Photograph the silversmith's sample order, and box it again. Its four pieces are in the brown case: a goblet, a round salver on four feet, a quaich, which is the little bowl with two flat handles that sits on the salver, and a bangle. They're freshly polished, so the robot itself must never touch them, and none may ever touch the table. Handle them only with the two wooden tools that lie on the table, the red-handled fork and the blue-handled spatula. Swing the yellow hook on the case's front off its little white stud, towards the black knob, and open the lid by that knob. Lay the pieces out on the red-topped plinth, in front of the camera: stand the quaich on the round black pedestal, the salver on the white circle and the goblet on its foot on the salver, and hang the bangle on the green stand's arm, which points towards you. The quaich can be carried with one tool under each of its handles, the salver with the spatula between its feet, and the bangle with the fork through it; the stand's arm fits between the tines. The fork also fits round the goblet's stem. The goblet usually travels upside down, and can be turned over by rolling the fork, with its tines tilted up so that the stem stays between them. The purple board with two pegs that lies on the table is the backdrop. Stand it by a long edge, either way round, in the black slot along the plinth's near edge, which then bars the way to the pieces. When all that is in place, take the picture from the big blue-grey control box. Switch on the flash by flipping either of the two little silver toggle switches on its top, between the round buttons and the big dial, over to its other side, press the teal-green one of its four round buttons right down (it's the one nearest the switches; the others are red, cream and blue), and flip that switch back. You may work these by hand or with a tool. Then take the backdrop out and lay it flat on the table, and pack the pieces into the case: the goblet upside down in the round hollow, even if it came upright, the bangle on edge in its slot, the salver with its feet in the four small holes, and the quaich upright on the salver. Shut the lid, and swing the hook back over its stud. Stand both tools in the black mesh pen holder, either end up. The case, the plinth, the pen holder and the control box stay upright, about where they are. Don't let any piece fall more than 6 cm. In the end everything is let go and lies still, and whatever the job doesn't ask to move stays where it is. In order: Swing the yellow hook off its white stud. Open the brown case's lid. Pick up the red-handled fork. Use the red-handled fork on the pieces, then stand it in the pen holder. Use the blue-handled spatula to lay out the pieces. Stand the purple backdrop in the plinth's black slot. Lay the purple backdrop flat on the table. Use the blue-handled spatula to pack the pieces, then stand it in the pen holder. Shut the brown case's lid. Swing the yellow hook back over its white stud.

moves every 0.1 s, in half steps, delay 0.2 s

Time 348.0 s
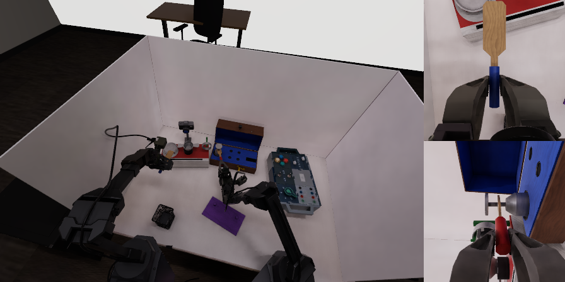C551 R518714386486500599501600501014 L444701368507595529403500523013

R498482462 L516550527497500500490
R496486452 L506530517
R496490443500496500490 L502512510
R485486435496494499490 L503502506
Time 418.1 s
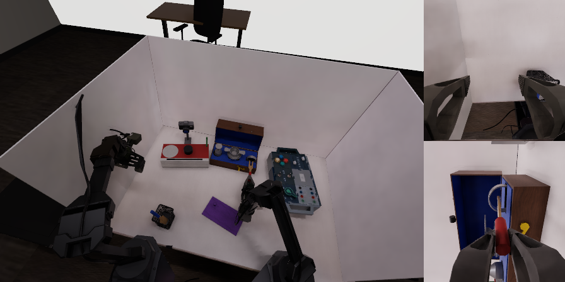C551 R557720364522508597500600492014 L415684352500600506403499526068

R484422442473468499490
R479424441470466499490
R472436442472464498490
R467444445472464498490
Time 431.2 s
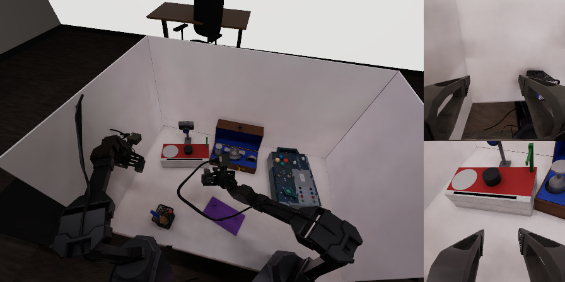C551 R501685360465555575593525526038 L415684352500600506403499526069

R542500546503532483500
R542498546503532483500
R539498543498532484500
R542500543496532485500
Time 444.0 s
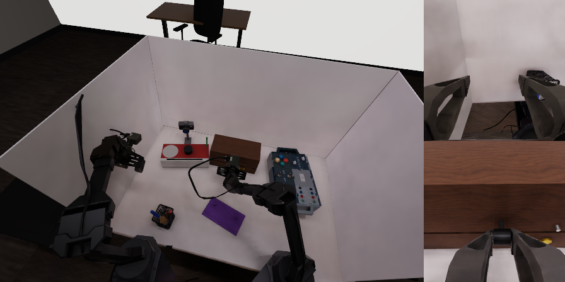C551 R534720387519550584597500477018 L415684352500600506403499526069

R497506500
R497506500
R496504501
hold
hold
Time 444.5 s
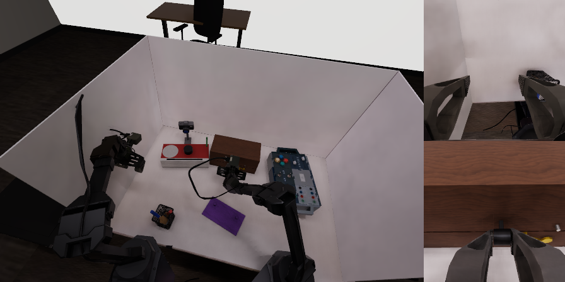C551 R534721387519551584597500477018 L415684352500600506403499526069

hold
hold
R499500501500500500518
R499500501500500500518
R500500500500500500514
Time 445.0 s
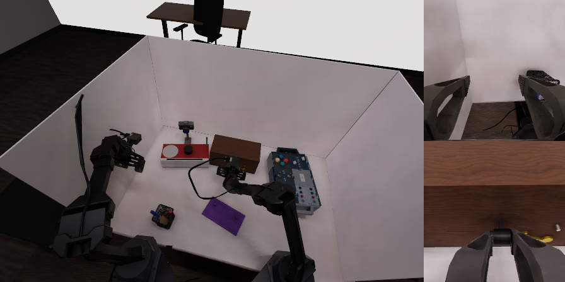C551 R534721387520550584597500477019 L415684352500600506403499526069

hold
R501502496
hold
R503502497
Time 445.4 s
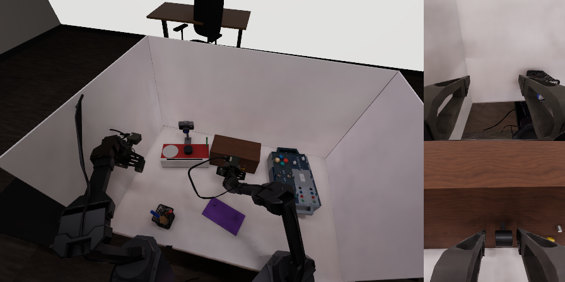C551 R533721388519550584597501477034 L415684352500600506403499526069

R501494499
R501488499501500499500
R501476473
R498464451503502500500
R516486452501502501492
R539520463500502500493
R546530478
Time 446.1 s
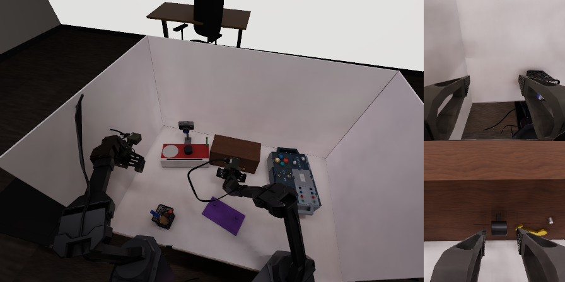C551 R533719382520550584597500477033 L415684352500600506403499526069

R554534488
R552542492
R545540494499500496500
R534530508
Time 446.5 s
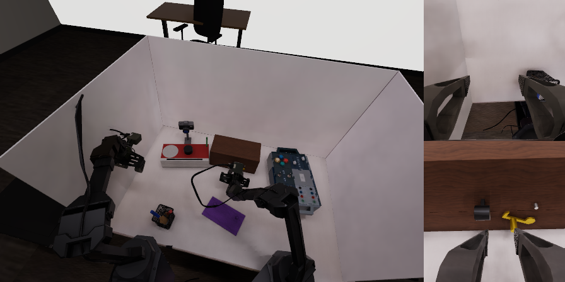C551 R538723378519550585597502477028 L415684352500600506403499526069

R520522519
R513514527500500500500
R509508525
R510510521
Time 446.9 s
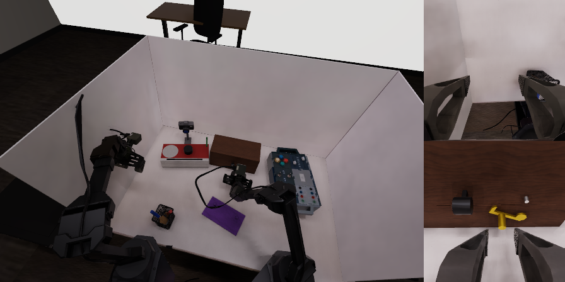C551 R542728380519550584597500477028 L415684352500600506403499526069

R510512518
R510512518
R510510518
R512510517
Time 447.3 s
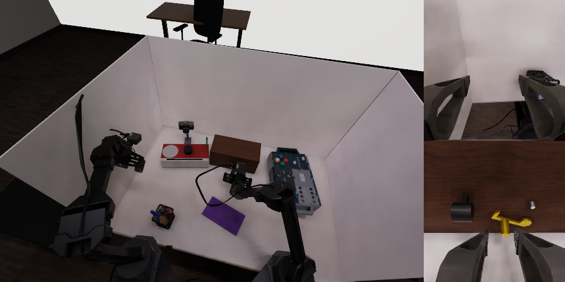C551 R542730383519550585598500478028 L415684352500600506403499526069

R510506513
R510504510
R509502506
R510500507
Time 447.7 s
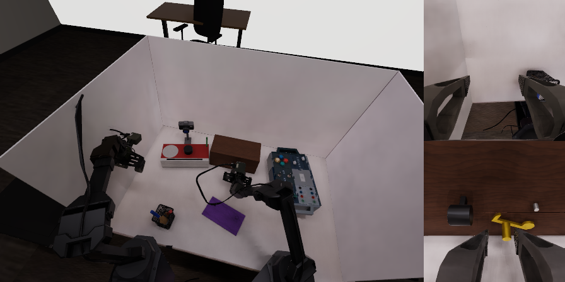C551 R542731385519550585598500478028 L415684352500600506403499526069

R511500505
R510500504
R509502503
R503502503
hold
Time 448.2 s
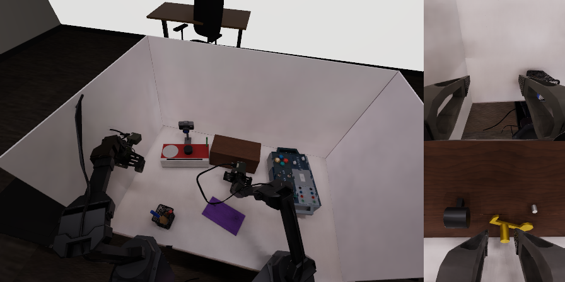C551 R543731385519550584597500477028 L415684352500600506403499526069

hold
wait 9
R501500499500500500494
R501500499500500500494
R500500500500500500488
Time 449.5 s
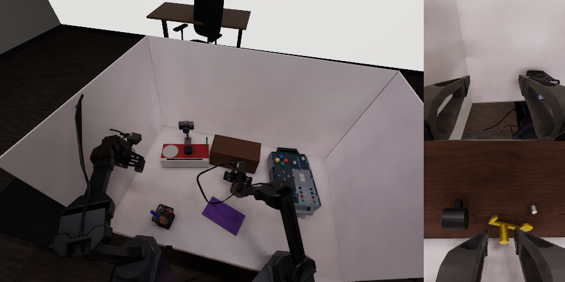C551 R543731385519550584597500477027 L415684352500600506403499526069

R500500500500500500488
R500498500500500500490
R500500497499500499493
R497496500500498500494
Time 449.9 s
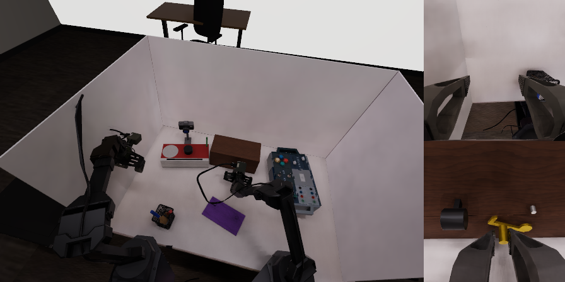C551 R544731385520550584597501477010 L415684352500600506403499526069

R497498500500500500495
R499500499500500500495
R497498500500500500504
R504484496
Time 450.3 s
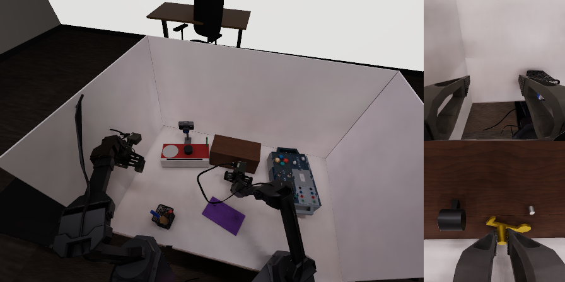C551 R544731385520550584597500477010 L415684352500600506403499526069

R513470493
R522466491
R527468490
R524478493
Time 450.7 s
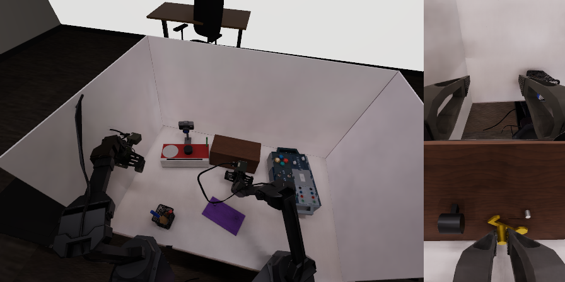C551 R546728385520550584597500477010 L415684352500600506403499526069

R523488494
R517494494
R510494496
R508496497
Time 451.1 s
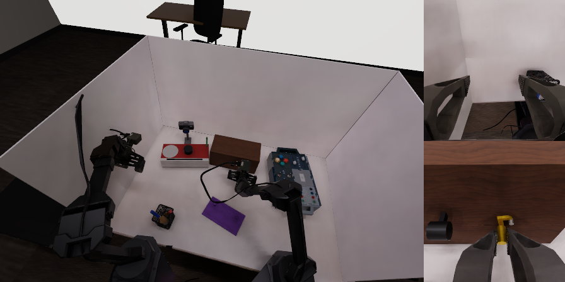C551 R549726384520550584597500477010 L415684352500600506403499526069

R506498497
R506496497
R503496497
hold
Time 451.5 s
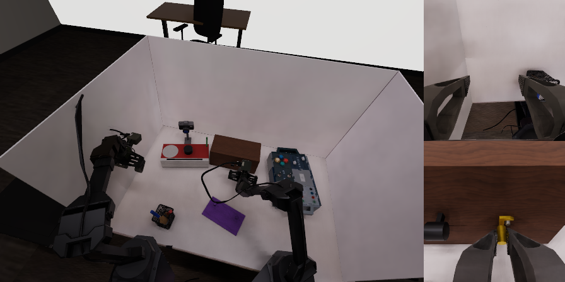C551 R549726384520550584597500477010 L415684352500600506403499526069

R503496500
hold
hold
hold
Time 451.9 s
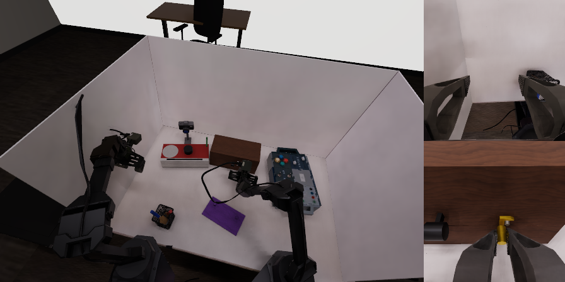C551 R549726384519550584597500478010 L415684352500600506403499526069

hold
R500498500500500500519
R500498500500500500519
R500502500500500500512
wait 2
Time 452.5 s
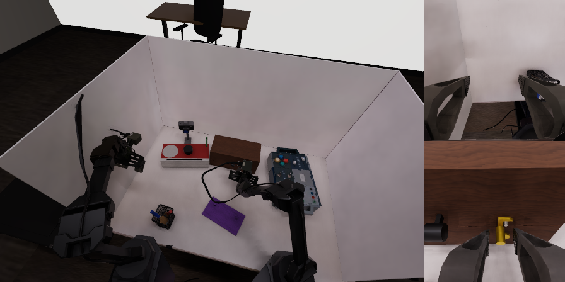C551 R550726384520550584597500477027 L415684352500600506403499526069

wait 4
R490488476500498500500
R479474452501496499500
R478472456
R471452444500496500540
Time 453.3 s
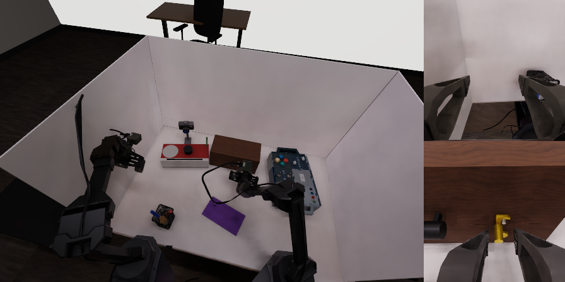C551 R550725382520550584597500477027 L415684352500600506403499526069

R476434427497498500540
R480408425499500501528
R486398431499502501509
R494434455
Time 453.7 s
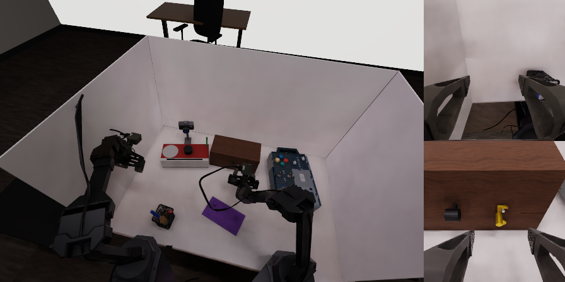C551 R546713370519550584597500478067 L415684352500600506403499526069

R495476476
R497504489
R496506493
R494504494
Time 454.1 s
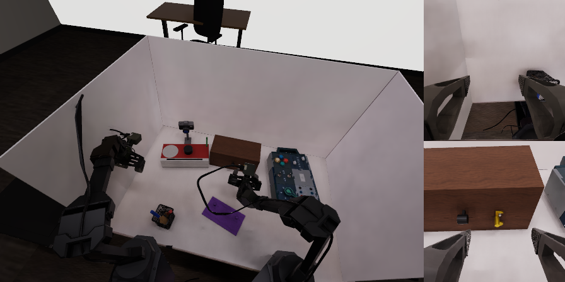C551 R546704366520550584597501476068 L415684352500600506403499526069

R494504494
R494504494
R497504497
R496500499
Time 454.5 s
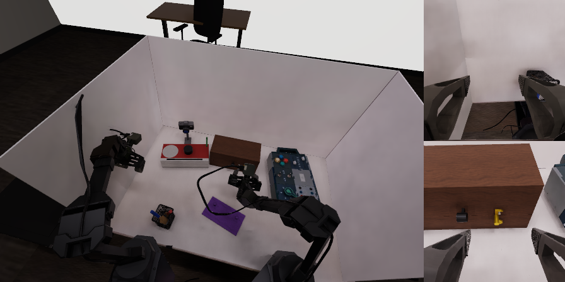C551 R546704365520550584597501476068 L415684352500600506403499526069

hold
hold
hold
hold
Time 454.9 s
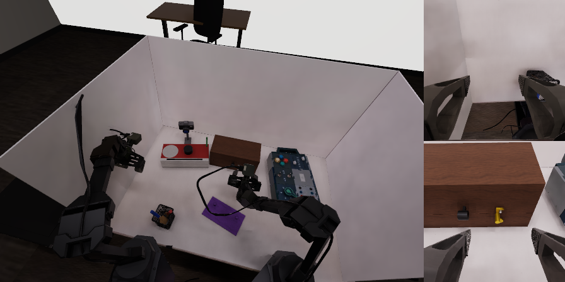C551 R545705365520551584597500477068 L415684352500600506403499526069

hold
hold
hold
hold
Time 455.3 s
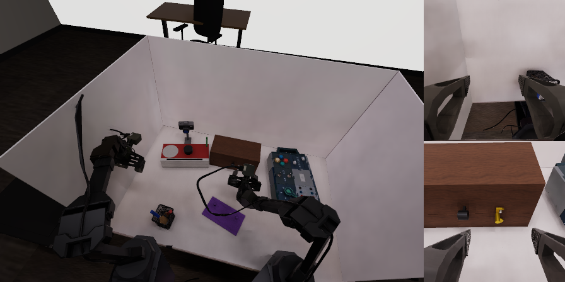C551 R545705365520551584597500477068 L415684352500600506403499526069

hold
hold
hold
hold
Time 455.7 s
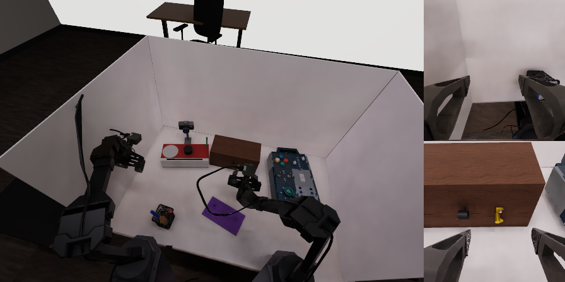C551 R545705365520551584597500477068 L415684352500600506403499526069

hold
hold
